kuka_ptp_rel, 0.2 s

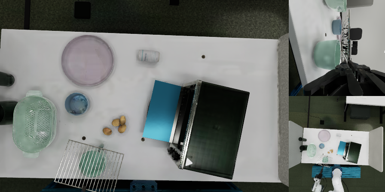R joints 110 37 5 -137 -50 95 88, 121 266 125, 95 -25 -18, 17 -5 98, 4. Camera 504 28 935, 4 -2 -100, 2 -100 3

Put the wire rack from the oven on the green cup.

PTP_REL {A1 -0.03, A2 0.06, A3 0.05, A4 -0.02, A5 0.01, A6 0.02, A7 0.07}
GRIP(0.3)
